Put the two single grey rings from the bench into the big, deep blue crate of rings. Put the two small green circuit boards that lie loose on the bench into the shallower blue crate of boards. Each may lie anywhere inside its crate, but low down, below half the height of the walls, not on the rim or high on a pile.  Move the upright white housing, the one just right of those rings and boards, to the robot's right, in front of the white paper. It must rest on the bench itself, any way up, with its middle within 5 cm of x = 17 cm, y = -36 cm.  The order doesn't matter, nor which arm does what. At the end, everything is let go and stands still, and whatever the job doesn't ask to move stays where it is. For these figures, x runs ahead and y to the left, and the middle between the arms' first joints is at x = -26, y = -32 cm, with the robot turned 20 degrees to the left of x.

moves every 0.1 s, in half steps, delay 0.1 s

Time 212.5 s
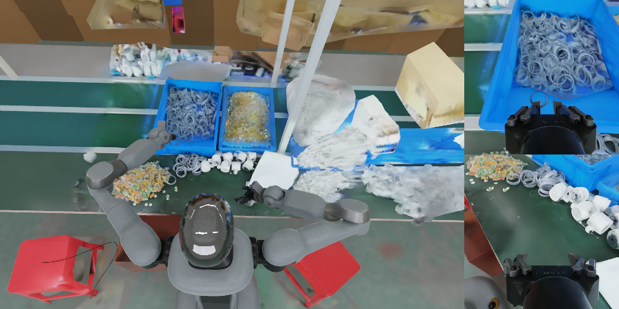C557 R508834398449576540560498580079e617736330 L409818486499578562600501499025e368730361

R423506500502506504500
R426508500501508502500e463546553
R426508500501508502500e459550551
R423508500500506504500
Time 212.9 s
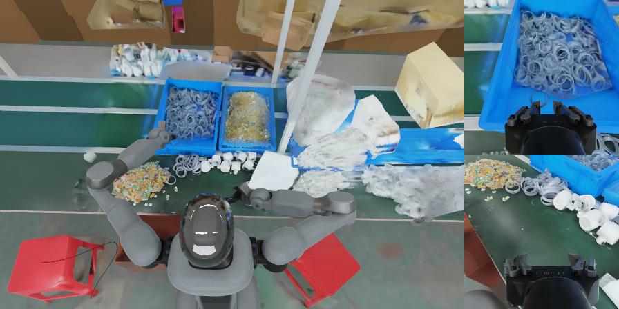C557 R494835399451575544565497576079e610743342 L409818486500578562600501499025e368730361

R424512501500508504492
R429514506502508504492
R425516503502508504489
R429518506502508504493
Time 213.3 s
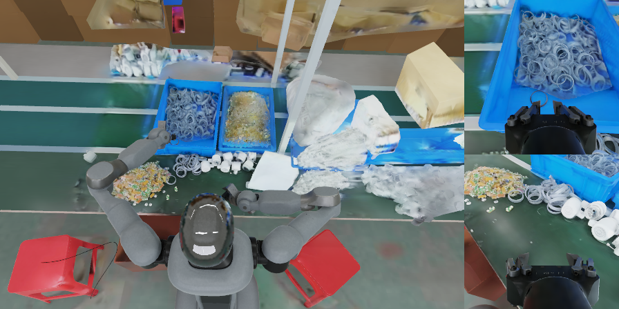C557 R479836400452573548569498572072e600752352 L409818486500578562600501499025e368730361

R428518504502508504491
R430520505501510502493
R428520504501508502490
R429520506502508504493e433562515
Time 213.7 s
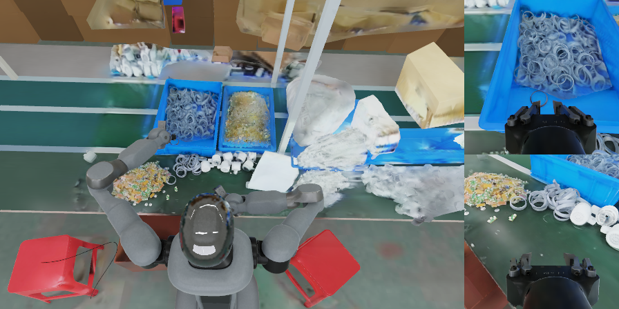C557 R465839401454572552574498568061e587762359 L409818486500578562600501499025e368730361

R431520507502510504491e433566506
R430522505501510502494
R429520506501508502491
R429520508502508504494
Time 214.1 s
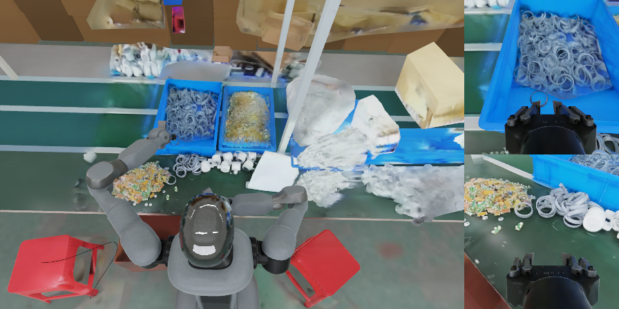C557 R451842402456570556578498563051e573773362 L409818486499578562600501499025e368730361

R432520508502510504491e427554493
R431522507501510502493e425556485
R437522504501510502490
R446518505501508502493
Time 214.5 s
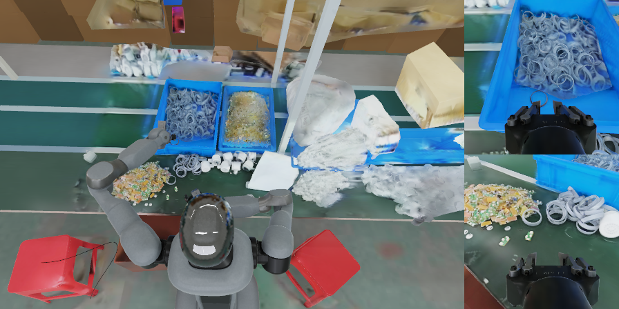C557 R437845404458568560581498558041e559782362 L409818486499578562600501499025e368730361

R459516503500506500500
R478510505
R481508503500504500495e480522483
R482508505501504502495e481526481
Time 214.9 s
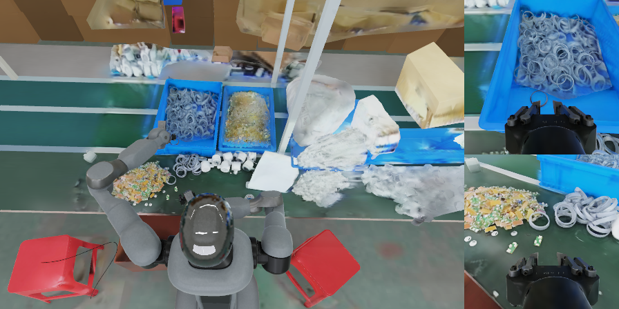C557 R430847405460567562583498555035e550786361 L409818486499578562600501499025e368730361

R479510499
R485510501
R488506502500504500500
R489506501
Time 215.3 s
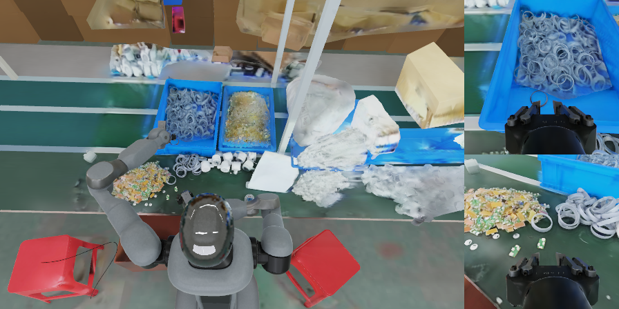C557 R426848405461567563584499554032e546789359 L409818485499578562600501499025e368730361

R489506501
R490506503e490516485
R488506502e488518481
R493508499
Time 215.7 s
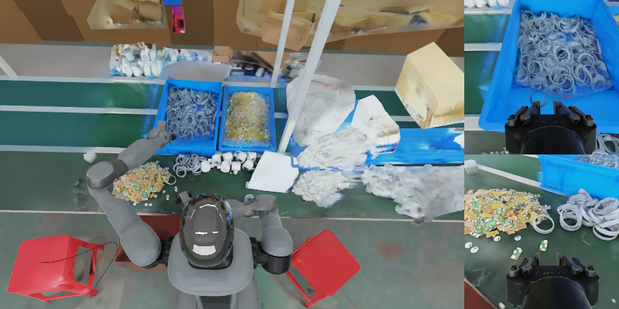C557 R424848405461567564585498553032e544790358 L409818485499578562600501499025e368730361

R500504500
hold
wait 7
R490510515
R477520530501498502500
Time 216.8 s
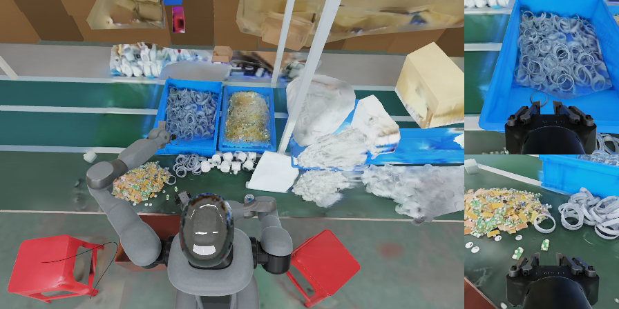C557 R423850405461567563585499553032e542791356 L409818485499578562600501499025e368730361

R474524541501496502500
R478524543502496499500
R485522532e480504497
R491518518e486508491
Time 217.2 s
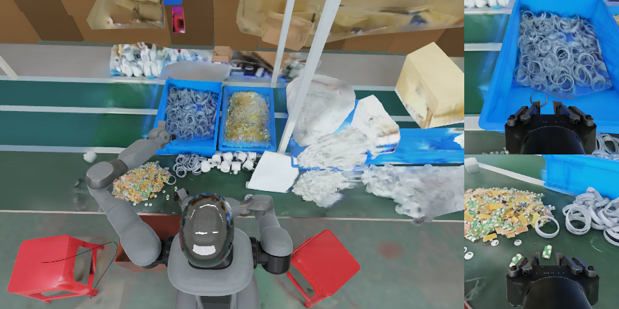C557 R418854412459566562583499556032e539791357 L409818485499578562600501499025e368730361

R497520506
R494518505
R495510503500500500468
R499508498497500499468
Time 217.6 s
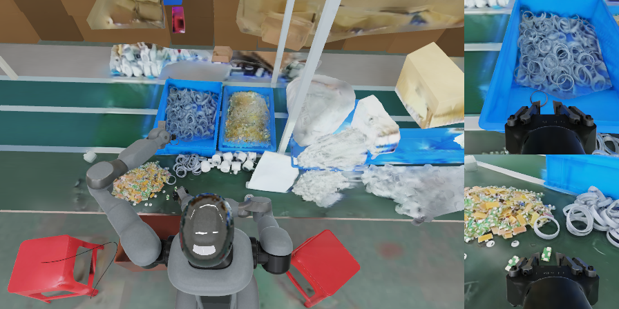C557 R417857414459566563583499556026e537792356 L409818485499578562600501499025e368730361

R502506499499500498479e500496504
R503504501500500500486
R503504501499500498486
R503504501499500498486
